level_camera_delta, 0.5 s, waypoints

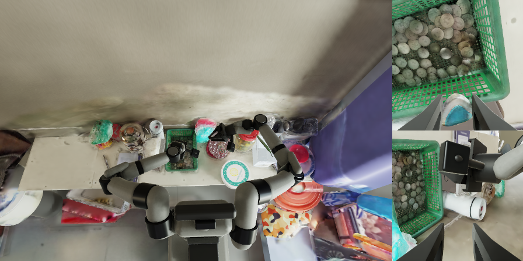R 91 1034 499, -83 54 -14, -55 -84 -1, 26. L -82 1187 466, -1 100 4, -24 4 -97, 26. Camera 1350, 1 89 47, 100 -1 0

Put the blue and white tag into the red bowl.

R484509494499501498501 L519468498522565487498
